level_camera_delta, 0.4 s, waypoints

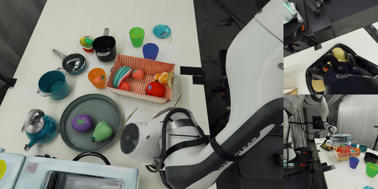R 172 679 73, 59 81 -8, -35 17 -92, 43. Camera 739, 0 89 46, 100 0 0

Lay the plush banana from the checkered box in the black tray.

R500500500500499501521
